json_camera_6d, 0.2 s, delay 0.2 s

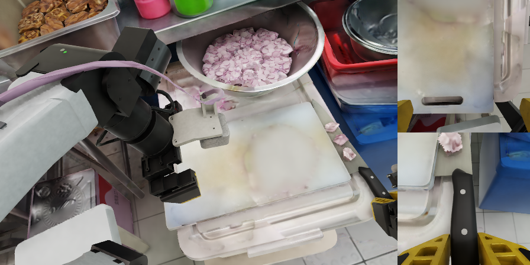R 343 125 509, -8 -19 98, 94 -33 1, 23. L -18 48 470, 47 45 76, 18 79 -58, 94. Camera 561, -17 -53 -83
{"right": {"position": [0.343, 0.125, 0.509], "rotation": [-0.319, -0.926, -0.203, 0.944, -0.329, 0.014], "gripper": 0.023}, "left": {"position": [-0.018, 0.048, 0.470], "rotation": [0.864, -0.412, -0.290, 0.185, 0.795, -0.578], "gripper": 0.094}}

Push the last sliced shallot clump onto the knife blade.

{"right": {"position": [0.343, 0.125, 0.509], "rotation": [-0.319, -0.926, -0.202, 0.944, -0.328, 0.014], "gripper": 0.000}, "left": {"position": [-0.032, 0.055, 0.462], "rotation": [0.858, -0.407, -0.313, 0.177, 0.808, -0.562], "gripper": 0.094}}
